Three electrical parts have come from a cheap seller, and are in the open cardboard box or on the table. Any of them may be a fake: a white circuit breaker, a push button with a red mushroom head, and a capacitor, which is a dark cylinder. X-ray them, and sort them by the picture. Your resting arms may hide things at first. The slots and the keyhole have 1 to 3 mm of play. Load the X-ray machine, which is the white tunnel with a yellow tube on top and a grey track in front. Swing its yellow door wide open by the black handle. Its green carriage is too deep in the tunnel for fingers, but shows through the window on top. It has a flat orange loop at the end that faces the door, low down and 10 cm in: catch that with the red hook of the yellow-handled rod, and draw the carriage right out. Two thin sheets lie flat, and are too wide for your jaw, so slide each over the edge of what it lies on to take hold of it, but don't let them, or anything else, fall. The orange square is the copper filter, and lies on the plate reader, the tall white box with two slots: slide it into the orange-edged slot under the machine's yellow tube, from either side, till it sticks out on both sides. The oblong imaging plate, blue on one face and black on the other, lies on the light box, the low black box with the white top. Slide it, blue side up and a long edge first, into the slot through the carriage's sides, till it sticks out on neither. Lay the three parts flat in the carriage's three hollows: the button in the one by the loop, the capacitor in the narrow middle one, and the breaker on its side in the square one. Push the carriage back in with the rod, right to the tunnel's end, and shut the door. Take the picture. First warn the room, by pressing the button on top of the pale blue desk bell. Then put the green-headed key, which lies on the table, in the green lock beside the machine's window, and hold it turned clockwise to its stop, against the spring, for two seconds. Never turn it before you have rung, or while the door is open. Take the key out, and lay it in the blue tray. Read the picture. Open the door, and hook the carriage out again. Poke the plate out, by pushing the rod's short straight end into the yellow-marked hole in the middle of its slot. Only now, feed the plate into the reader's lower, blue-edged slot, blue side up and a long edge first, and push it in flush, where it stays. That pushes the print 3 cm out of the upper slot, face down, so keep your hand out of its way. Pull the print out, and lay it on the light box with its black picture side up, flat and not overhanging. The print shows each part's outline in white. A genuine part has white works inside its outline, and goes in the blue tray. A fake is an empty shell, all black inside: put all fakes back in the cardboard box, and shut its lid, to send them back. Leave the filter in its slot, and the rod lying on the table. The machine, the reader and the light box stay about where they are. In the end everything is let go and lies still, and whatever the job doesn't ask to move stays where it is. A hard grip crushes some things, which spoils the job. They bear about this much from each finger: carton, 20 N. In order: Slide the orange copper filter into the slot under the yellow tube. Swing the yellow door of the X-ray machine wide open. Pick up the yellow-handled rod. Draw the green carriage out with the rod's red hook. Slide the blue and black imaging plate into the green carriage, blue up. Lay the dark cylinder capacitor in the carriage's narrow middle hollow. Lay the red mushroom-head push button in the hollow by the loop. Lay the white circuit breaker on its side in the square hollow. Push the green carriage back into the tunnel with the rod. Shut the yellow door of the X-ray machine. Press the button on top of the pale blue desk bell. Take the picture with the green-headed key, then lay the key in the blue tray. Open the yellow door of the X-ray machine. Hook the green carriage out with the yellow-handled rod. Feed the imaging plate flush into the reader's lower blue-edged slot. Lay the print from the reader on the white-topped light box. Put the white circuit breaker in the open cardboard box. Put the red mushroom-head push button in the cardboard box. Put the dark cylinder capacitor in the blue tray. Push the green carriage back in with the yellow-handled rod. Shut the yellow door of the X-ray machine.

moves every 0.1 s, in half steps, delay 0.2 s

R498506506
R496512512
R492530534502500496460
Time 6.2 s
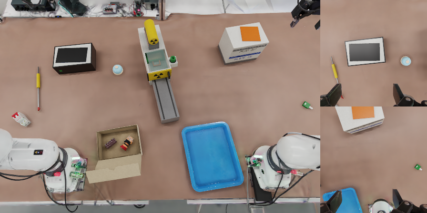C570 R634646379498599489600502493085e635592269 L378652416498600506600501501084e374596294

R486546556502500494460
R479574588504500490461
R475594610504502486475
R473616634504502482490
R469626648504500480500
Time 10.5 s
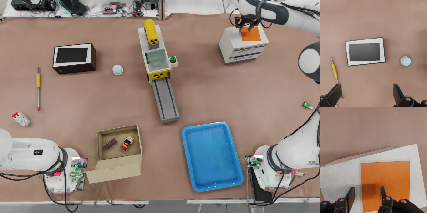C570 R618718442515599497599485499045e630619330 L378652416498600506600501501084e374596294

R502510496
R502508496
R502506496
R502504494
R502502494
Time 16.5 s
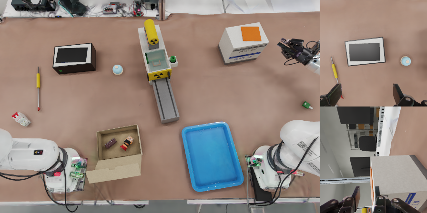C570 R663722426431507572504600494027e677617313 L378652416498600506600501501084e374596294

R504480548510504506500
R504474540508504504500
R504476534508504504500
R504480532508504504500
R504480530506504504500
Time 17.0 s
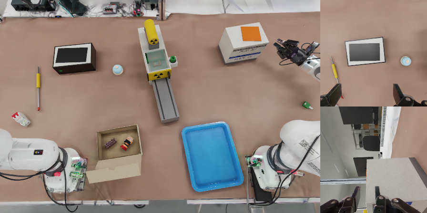C570 R663724429430504572502600497027e681624317 L378652416498600506600501501084e374596294

R502484526506502504500
R500492518
R500500510
R502506504
R504506500
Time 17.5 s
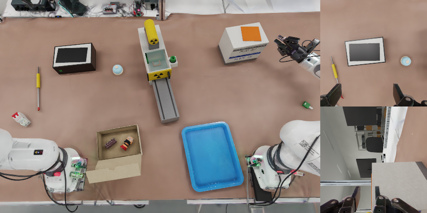C570 R663721433431501573501600500027e680624318 L378652416498600506600501501084e374596294

R504504498
R504502498
R504498498
R502498498
R502498498
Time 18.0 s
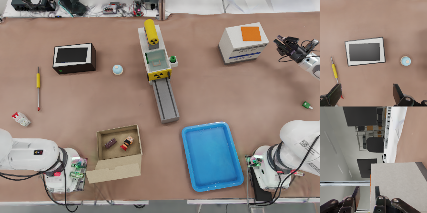C570 R663722433431500573499600500027e681625319 L378652416498600506600501501084e374596294

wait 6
R504492492
R510486486
R514472476494500494518
R516458466488502490518
R494444464474502472518
R470438464462502456506
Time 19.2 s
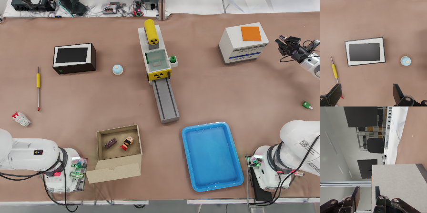C570 R666720433432500574501600500039e678622317 L378652416498600506600501501084e374596294

R432438476452500432500
R398440483448494416500
R382450491453486402500
R384458495459480398500
R408470497469474406500
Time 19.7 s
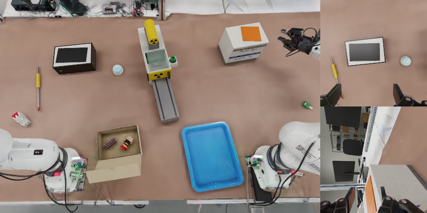C570 R657711433441542569538590478045e661607309 L378652416498600506600501501084e374596294

R430482502475472414500
R454496506478472428500
R466500510480472436500
R470498516480472444500
R470490522480472448500
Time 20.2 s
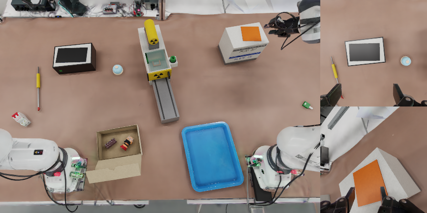C570 R640706434463580548582552477045e643599302 L378652416498600506600501501084e374596294

R464486528476472448500
R454486532472472448500
R448488540466474448500
R442490546462476448500
R444496552460482450500
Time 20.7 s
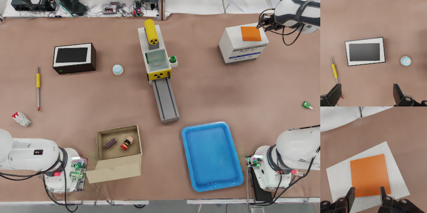C570 R631703434486595527598518489045e639601306 L378652416498600506600501501084e374596294

R448502556462486454500
R462518556470494462500
R474530556476498468500
R492536548488500478500
R504534540494502484500
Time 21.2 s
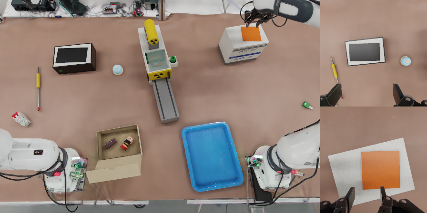C570 R619703437508600502600492498045e634608318 L378652416498600506600501501084e374596294

R512520532500502488500
R514506522502502490500
R512494518504502490500
R510492514504502490500
R510494512502502490500
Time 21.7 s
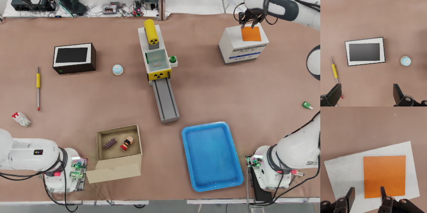C570 R618708440511599498599489499045e632614326 L378652416498600506600501501084e374596294

R510494512502502490500
R506496512502500494500
R502500510
R502504508
R502506504
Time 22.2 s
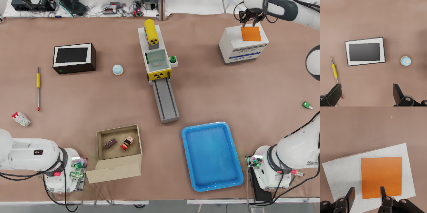C570 R619707441514599499599486499045e631614326 L378652416498600506600501501084e374596294

R502504502
hold
hold
hold
hold
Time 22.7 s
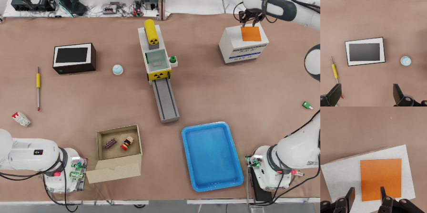C570 R620708442515599499599485498045e631615327 L378652416498600506600501501084e374596294

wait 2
R498504498
R498510498
R498524498
R498538498
R498554498
R498562498
R500560498
R502554498
R502540498
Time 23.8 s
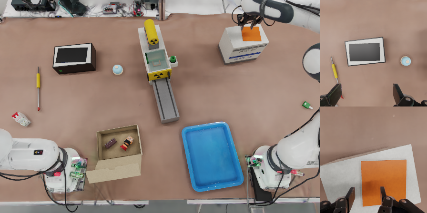C570 R619715442514599499599486499045e631617328 L378652416498600506600501501084e374596294

R502530498
R502518498
R502512496
R502510496
R502508496
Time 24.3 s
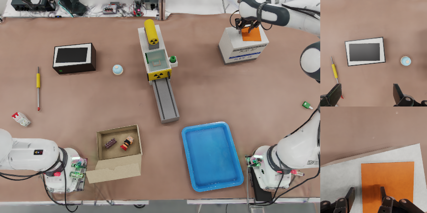C570 R619720442514599498599486499045e631618330 L378652416498600506600501501084e374596294

R502508496
R502506496
R502506496
R502506496
R502502496
R504498496
R508498496
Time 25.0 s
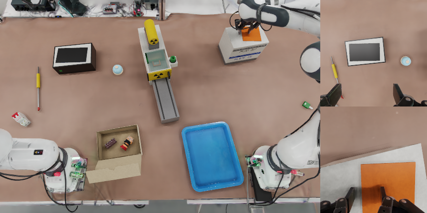C570 R619721442514599499599486499045e631618330 L378652416498600506600501501084e374596294

R510498496
R514498494
R518498494
R520498494
R524498496
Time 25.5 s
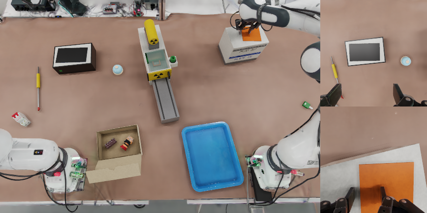C570 R620721442515599500599485498045e631618329 L378652416498600506600501501084e374596294

R526498496
R530498496
R534498494
R538498494
R540500494
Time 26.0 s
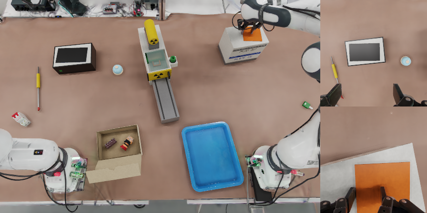C570 R624721442516599500599484496045e632618329 L378652416498600506600501501084e374596294

R540500494
R538500494
R538500494
R538500494498494502500
R538500494498494502500
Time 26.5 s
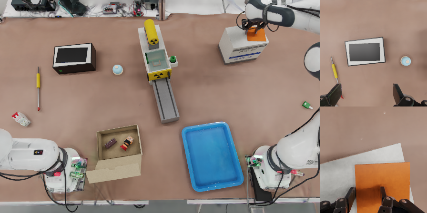C570 R630721442516599500599484496045e634617329 L378652416498600506600501501084e374596294

R536500494498494502500
R532500494498494502500
R526500494498494502500
R522500494498494502500
R516500496498494502500
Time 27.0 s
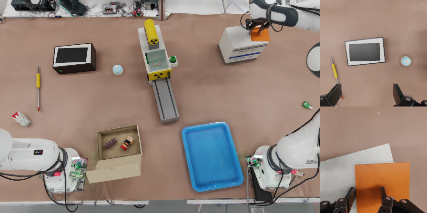C570 R635721442516599500599484495045e635617328 L378652416498600506600501501084e374596294

R512500496498494502500
R510500496498494502500
R510500496498494502500
R510494496498494502500
R508490496498494502500
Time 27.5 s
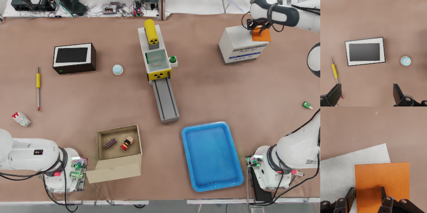C570 R636721442516599500599484495045e636616328 L378652416498600506600501501084e374596294

R510474496
R512458496
R526438494506498510500
R540422492512500516500
R550422486526506532482
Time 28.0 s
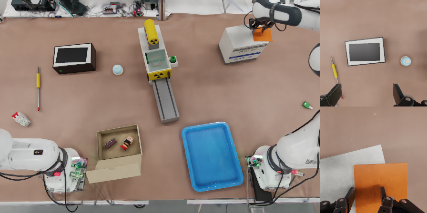C570 R639718442517599501599484497045e638614326 L378652416498600506600501501084e374596294

R548428478538512548482
R542446470544518558482
R536458460548524562500
R524472460544528560500
R516480462538532558500
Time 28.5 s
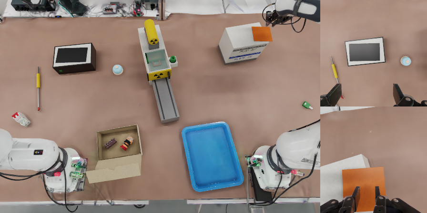C570 R651707442492597524599511489027e644606315 L378652416498600506600501501084e374596294

R510484468532532558500
R508484476528532558500
R512482480528532564500
R516480484526534568500
R522482482528532580500
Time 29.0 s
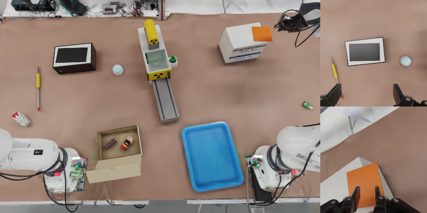C570 R657707435467581547584549475027e649601305 L378652416498600506600501501084e374596294

R524480482529528592500
R528486486539522602500
R534496494547516606500
R530522512551510596500
R526546530551506586500
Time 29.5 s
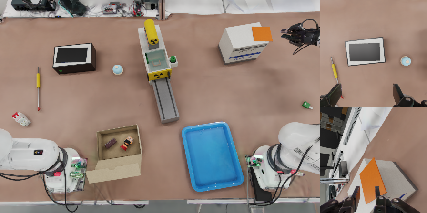C570 R662707427440546566540588475027e659604304 L378652416498600506600501501084e374596294

R510562552544504562500
R500564570536504544500
R498542576526504526500
R500516574520506516500
R506486564516506508500
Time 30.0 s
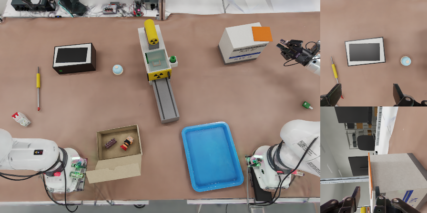C570 R662723425430508571504600493027e678617313 L378652416498600506600501501084e374596294

R508470554514506504500
R510462546512506504500
R510464540512506504500
R510468536510506504500
R508468536510506506500
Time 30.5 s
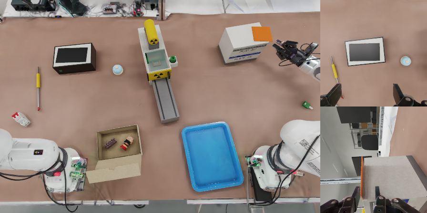C570 R662725428430505571502600495027e681624317 L378652416498600506600501501084e374596294

R506474530510506504500
R502484522506504502500
R502496512
R502502504
R502504500
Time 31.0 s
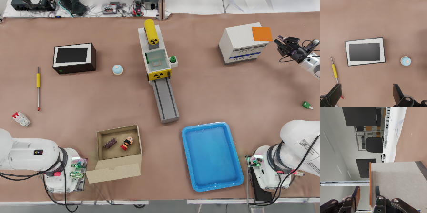C570 R663721433432501573500600499027e681624317 L378652416498600506600501501084e374596294

R502506498
R502504498
R502502498
R504500500
hold
